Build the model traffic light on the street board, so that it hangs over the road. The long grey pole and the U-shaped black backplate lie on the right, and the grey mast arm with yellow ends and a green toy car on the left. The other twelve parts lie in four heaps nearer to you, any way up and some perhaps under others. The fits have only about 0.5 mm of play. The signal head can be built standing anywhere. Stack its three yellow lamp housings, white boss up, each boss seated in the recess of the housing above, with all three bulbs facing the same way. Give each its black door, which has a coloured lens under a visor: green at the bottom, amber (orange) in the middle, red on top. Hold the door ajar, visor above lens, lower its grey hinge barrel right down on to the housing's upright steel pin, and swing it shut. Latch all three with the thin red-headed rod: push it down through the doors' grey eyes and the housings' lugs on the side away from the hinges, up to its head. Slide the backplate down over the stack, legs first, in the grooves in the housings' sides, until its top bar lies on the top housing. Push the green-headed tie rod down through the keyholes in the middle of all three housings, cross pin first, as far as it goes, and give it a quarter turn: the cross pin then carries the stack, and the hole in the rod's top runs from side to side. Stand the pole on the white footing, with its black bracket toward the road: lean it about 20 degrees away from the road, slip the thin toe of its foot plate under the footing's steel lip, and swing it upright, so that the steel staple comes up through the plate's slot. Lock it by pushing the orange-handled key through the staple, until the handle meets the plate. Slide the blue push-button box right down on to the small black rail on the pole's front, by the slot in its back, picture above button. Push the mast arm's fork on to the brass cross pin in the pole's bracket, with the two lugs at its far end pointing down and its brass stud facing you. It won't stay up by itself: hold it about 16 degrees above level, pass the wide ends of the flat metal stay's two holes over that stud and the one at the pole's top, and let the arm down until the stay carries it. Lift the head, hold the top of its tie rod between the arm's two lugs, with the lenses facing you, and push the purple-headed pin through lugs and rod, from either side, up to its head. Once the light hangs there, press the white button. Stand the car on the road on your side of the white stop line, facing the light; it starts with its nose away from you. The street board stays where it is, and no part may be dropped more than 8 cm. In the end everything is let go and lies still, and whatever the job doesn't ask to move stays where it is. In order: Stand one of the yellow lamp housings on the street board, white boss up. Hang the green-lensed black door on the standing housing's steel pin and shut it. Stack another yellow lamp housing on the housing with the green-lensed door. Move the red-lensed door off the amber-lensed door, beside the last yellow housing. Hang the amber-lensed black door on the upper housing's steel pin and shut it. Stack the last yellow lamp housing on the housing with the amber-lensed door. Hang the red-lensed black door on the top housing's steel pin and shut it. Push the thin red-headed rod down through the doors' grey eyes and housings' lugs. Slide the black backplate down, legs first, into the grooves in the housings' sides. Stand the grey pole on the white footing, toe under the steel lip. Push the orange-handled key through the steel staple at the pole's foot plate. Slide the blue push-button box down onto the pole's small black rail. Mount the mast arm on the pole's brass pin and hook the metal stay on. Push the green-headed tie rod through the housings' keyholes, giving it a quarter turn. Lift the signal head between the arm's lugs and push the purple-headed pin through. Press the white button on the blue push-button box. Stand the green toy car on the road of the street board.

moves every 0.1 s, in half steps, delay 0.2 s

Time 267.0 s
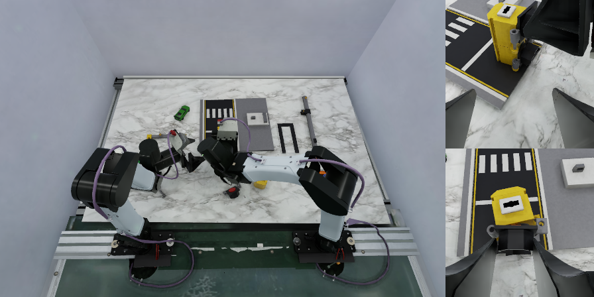C560 R503687366504535593600499496037 L482690359584512554554497416085

hold
R500504500
R500510500
R500512500
R500516500
R501516502
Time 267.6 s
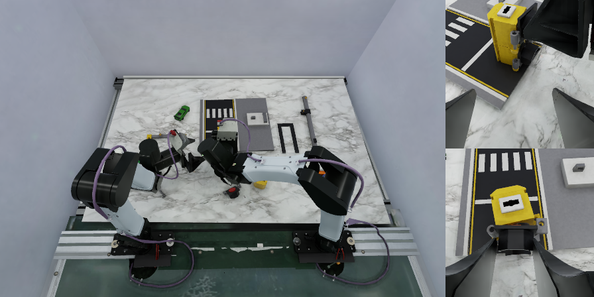C560 R504688366504535593600498496037 L482690359584512554554497416085

R500510500
R501504502
R499500503
hold
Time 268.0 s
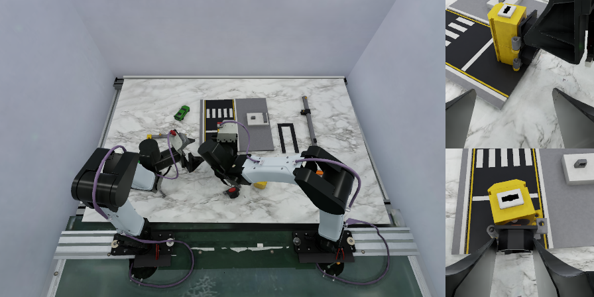C560 R504690365504535593600498496037 L482690359584512554554497416085

hold
R493496503501494502490
R487492504501486502490
R485492505501476502490
R483488506502470504490
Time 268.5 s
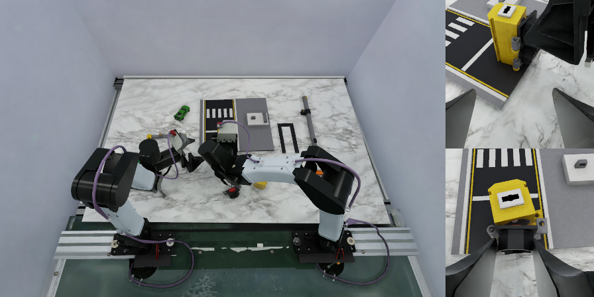C560 R504690366503535594600497498037 L482690359584512554554497416085

R487488504501466502490
R490488503500462500490
R492490502499462498490
R494490501497464499490
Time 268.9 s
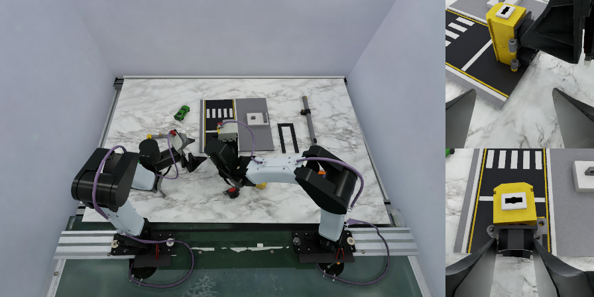C560 R503690367492534594600498509037 L482690359584512554554497416085

R499492498497472499490
R503496496497480499490
R506496495496486497490
R505496496496490497490
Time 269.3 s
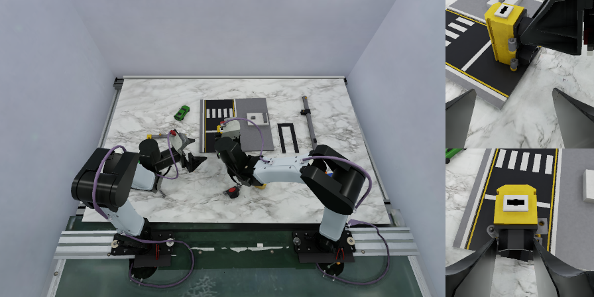C560 R504690368481534592598498521037 L482690359584512554554497416085

R504496494496492497490
R504496494496494497490
R505496493496494497490
R505496493496496497490
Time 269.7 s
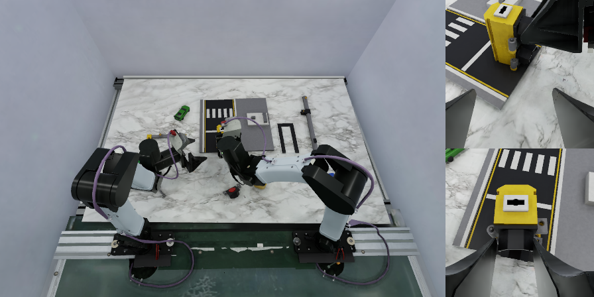C560 R504690368479534592597498523037 L482690359584512554554497416085

R505496493
R503498492
R504498494
R502498495
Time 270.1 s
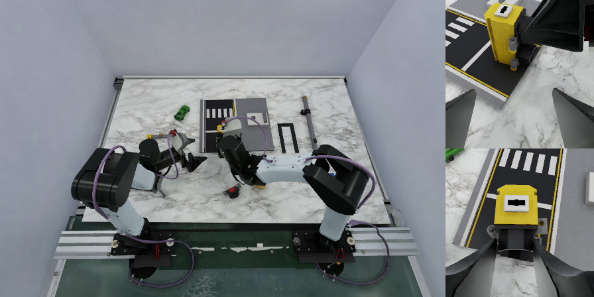C560 R504690368478535591597498524037 L482690359584512554554497416085

hold
hold
hold
hold
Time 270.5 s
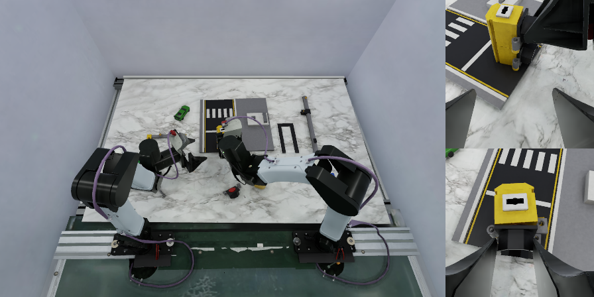C560 R504690367478536591597497525037 L482690359584512554554497416085

hold
R496496500500494500490
R492494502500488500490
R492494502500484500490
R490494503501480502490
R494496505501484502490
R498496505501486502490
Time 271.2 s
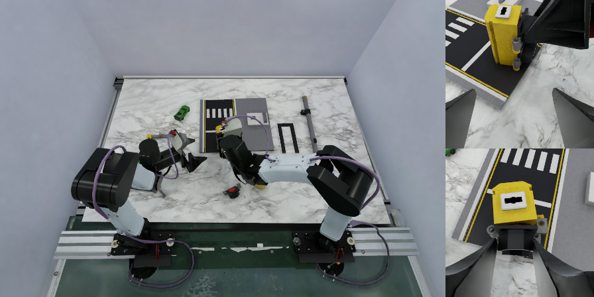C560 R505690367474537589596496529037 L482690359584512554554497416085

R496496506501492502490
R497496504502494504490
R495498504
R497498504
